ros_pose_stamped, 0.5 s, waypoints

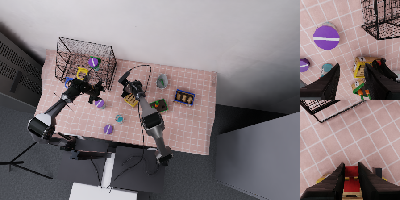R 393 -3 76, 20 33 -92, 86 -50 0, 21. L 303 127 173, 13 -25 -96, 93 -31 20, 41. Camera -6 -209 1212, 29 4 -96, 14 -99 1
right_pose: {position: {x: 0.3935, y: -0.0028, z: 0.0757}, orientation: {x: -0.850, y: -0.489, z: -0.171, w: 0.096}}
right_gripper: {position: 0.0214}
left_pose: {position: {x: 0.3031, y: 0.1272, z: 0.1726}, orientation: {x: 0.809, y: 0.571, z: -0.018, w: 0.139}}
left_gripper: {position: 0.0407}

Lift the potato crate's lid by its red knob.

right_pose: {position: {x: 0.3614, y: -0.0627, z: 0.1443}, orientation: {x: -0.807, y: -0.464, z: -0.319, w: 0.180}}
right_gripper: {position: 0.0000}
left_pose: {position: {x: 0.3653, y: -0.0033, z: 0.1417}, orientation: {x: 0.842, y: 0.519, z: -0.029, w: 0.141}}
left_gripper: {position: 0.0402}
